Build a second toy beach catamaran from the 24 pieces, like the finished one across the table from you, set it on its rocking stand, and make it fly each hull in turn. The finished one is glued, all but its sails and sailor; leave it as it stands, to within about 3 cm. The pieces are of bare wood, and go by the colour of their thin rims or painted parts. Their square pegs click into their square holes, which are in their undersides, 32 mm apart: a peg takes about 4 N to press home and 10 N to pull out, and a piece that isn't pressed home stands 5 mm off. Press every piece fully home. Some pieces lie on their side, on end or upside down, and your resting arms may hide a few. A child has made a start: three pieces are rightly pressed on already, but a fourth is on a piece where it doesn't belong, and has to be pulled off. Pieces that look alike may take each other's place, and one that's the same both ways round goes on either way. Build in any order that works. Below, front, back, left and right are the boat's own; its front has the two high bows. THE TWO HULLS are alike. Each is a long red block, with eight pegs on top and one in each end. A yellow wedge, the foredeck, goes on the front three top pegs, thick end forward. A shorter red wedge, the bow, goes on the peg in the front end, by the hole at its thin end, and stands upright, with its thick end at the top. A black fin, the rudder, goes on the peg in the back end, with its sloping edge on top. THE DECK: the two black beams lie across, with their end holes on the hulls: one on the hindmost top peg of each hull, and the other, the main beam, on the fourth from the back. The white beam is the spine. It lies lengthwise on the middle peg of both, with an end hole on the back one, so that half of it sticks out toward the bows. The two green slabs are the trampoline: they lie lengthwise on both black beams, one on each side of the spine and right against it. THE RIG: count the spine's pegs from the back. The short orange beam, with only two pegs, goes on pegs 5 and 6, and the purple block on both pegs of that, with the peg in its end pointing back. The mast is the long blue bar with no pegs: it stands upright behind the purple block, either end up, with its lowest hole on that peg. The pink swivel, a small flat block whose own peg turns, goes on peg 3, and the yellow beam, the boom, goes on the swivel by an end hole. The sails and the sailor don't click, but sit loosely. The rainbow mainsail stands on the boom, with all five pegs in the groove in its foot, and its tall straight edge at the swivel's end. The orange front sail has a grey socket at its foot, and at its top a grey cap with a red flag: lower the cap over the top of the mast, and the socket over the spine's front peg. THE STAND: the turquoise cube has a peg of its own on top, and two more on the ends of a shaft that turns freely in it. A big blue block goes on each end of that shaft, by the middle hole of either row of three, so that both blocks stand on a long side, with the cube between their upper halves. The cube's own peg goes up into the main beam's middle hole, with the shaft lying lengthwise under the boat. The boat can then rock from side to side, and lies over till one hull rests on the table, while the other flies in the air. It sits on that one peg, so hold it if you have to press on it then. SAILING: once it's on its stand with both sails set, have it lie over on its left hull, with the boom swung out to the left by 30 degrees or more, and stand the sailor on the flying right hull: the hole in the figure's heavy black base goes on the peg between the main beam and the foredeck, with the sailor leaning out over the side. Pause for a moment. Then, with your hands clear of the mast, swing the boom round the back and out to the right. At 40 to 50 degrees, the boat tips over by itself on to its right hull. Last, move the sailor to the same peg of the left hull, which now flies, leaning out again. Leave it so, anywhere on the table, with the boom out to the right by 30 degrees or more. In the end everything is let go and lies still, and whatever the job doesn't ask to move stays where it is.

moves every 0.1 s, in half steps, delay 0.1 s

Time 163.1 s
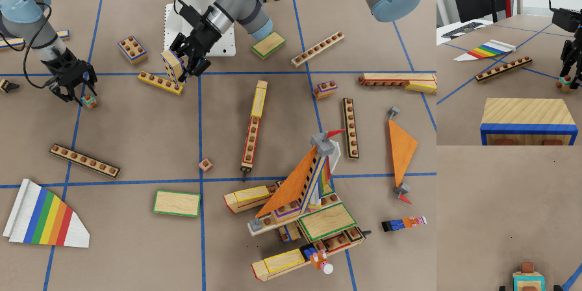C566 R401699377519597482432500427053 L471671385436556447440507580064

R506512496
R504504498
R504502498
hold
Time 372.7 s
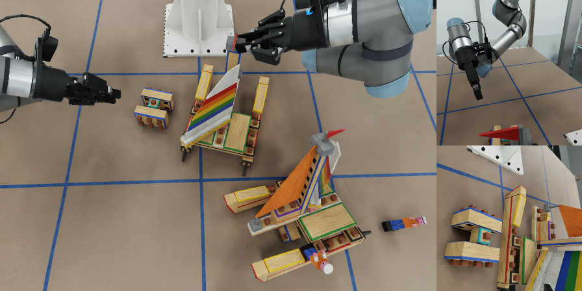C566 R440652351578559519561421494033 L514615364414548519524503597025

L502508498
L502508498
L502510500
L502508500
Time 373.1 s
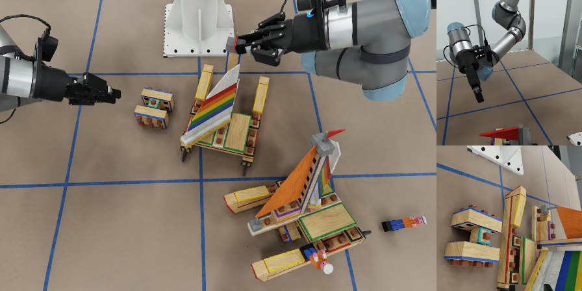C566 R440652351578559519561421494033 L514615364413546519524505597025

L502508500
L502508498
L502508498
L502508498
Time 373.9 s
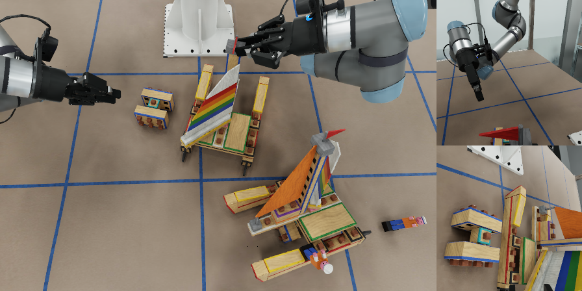C566 R440652351578559519561421494033 L514617363413546519524505597025

L502508500
L502508500
L502506500
L502506500
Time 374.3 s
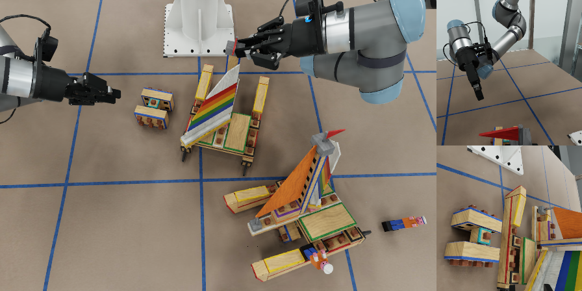C566 R440652351578559519561421494033 L514618363413546519524505597025

L500508500
L500508500
L500506500
L500504500
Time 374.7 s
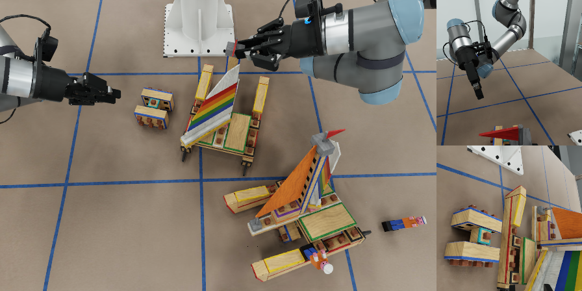C566 R440652351578559519561421494033 L514619364413546519523505597025

hold
hold
hold
hold
R514498499498502504517 L500500500500500500522
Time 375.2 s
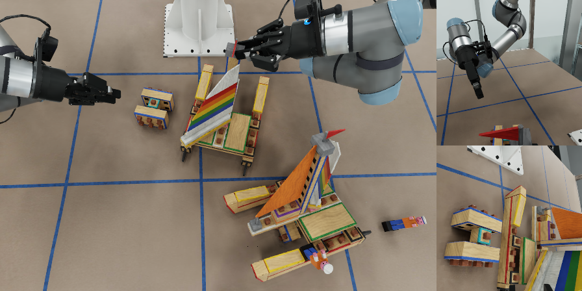C566 R440652351578559519561421494033 L514619364413546519523505597025

R528498499498504506517 L500500500500500500522
R566498499497510514517 L500500500500500500522
R598498503495516520517 L500500500500500500522
R622500510492520532500 L514492497500500500516
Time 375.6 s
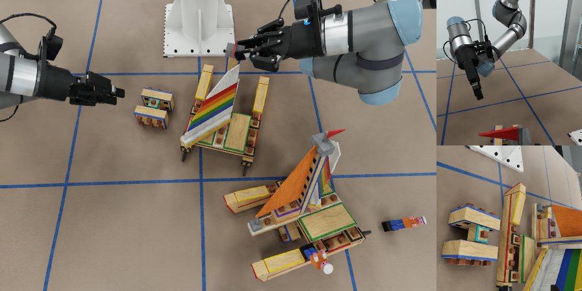C566 R445652351577562516564423493050 L514619364413546519523505597045

R635502521490522542500 L528484493
R618504534488520549500 L557474487504496498500
R598504547485518553500 L583466482506490498500
R567506557485512553500 L585476482512482497500
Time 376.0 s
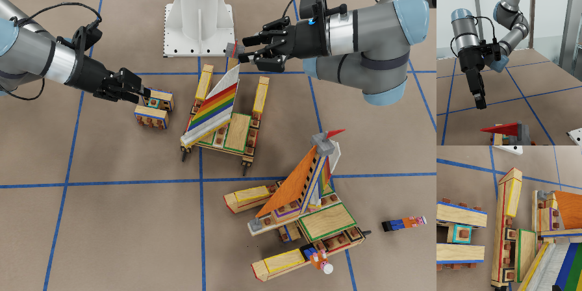C566 R462652354564577505577437489050 L519617362413547518522503598047

R543510562485508551500 L583486484516474495500
R543534564485508555500 L579502486524464493500
R551556567485510559500 L575512484530454493500
R575592568483514565500 L575520480543432490500
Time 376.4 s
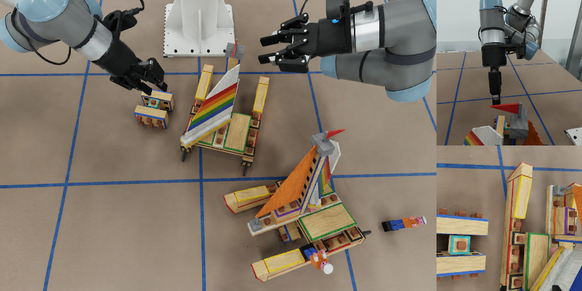C566 R467655360548588499587453489050 L528617361413548512511495599047

R597620569483518569500 L577524474553416489500
R605632565483518567500 L564522467561398487500
R607634561483518565500 L550520462567386487500
R596620553483516557500 L522514457569376489500
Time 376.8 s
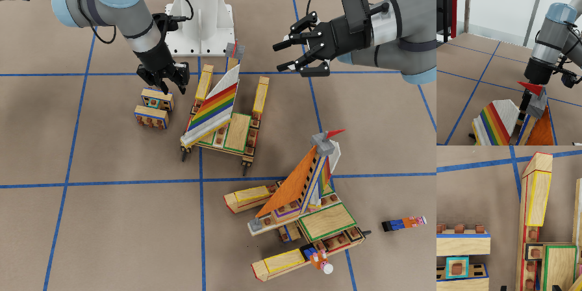C566 R480671368517598489597481483050 L537620357416553488468470590047

R586604546486514549500 L500508454569372491500
R566578535488510537500 L482516455570370493500
R551560527493508528500 L470524458572372496500
R533538518495506518500 L480556469576378496500
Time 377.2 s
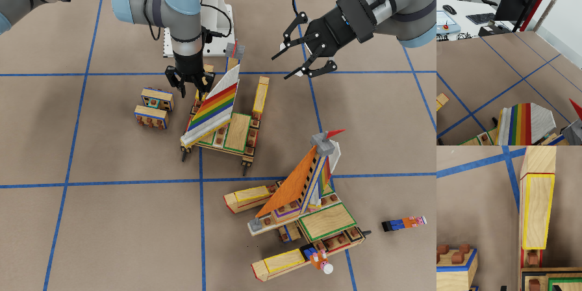C566 R488681372501599483598496479050 L535622351429562466432452555047

R521522513498504510500 L491586482580382496500
R512512509 L512626499586386492500
R508506506 L533658512591388488500
R504502504 L541678524591386484500
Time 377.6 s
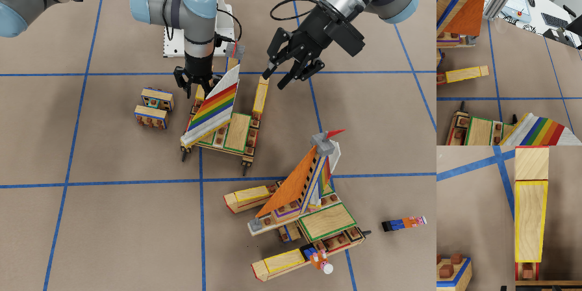C566 R490684373496598482597500477050 L535634349450577460417445498047

R504502502 L543688530589384480500
L528682533585382476500
L512670535579380472500
L492642532569384471500
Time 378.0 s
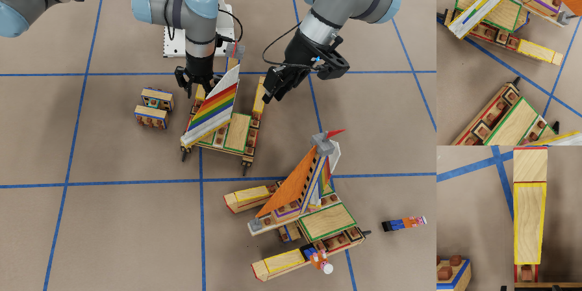C566 R491684373496598482597500477050 L539659353477594476431467435047

L475618529562390471500
L467590522549406474500
L461570518541418476500
L465548512529438481500
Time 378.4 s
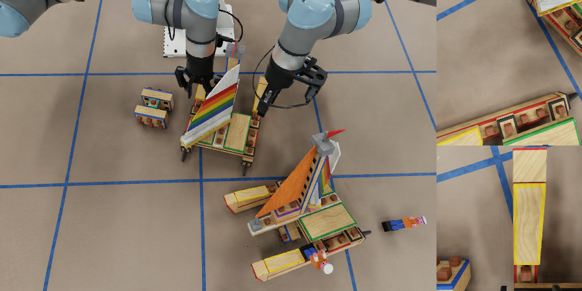C566 R491684373496598482597500477050 L536671356495600493462491408047

L472534509521454487500
L480520505512470491500
L486512503508482494500
L492506502504490498500
